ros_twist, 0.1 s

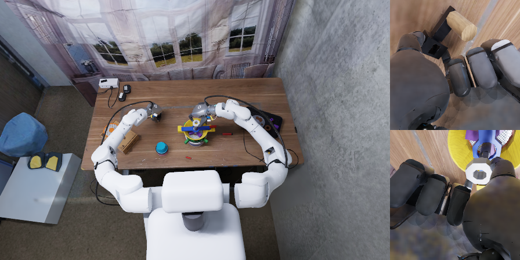R 493 -37 216, 0 1 -100, -72 -70 0, 39, tips -53 -144 231, -52 -196 233, -17 -148 130, 6 -146 128, 25 -145 122. L 640 230 44, 11 29 -95, 94 -35 0, 32, tips -79 145 219, -81 188 220, -37 148 124, -17 150 123, 3 155 118. Camera -130 -5 1335, 46 -2 -89, -5 -100 -1

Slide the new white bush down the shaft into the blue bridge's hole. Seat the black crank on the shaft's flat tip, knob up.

right_twist: {linear: {x: -0.001, y: 0.001, z: -0.031}, angular: {x: 0.00, y: 0.00, z: 0.00}}
right_gripper: {position: 0.000}
right_thumb: {thumb_x: 0.000, thumb_y: 0.000, thumb_z: 0.000}
right_index: {index_x: 0.000, index_y: 0.000, index_z: 0.000}
right_middle: {middle_x: 0.000, middle_y: 0.000, middle_z: 0.000}
right_ring: {ring_x: 0.000, ring_y: 0.000, ring_z: 0.000}
right_little: {little_x: 0.000, little_y: 0.000, little_z: 0.000}
left_twist: {linear: {x: 0.000, y: 0.000, z: 0.000}, angular: {x: 0.00, y: 0.00, z: 0.00}}
left_gripper: {position: 0.000}
left_thumb: {thumb_x: 0.000, thumb_y: 0.000, thumb_z: 0.000}
left_index: {index_x: 0.000, index_y: 0.000, index_z: 0.000}
left_middle: {middle_x: 0.000, middle_y: 0.000, middle_z: 0.000}
left_ring: {ring_x: 0.000, ring_y: 0.000, ring_z: 0.000}
left_little: {little_x: 0.000, little_y: 0.000, little_z: 0.000}
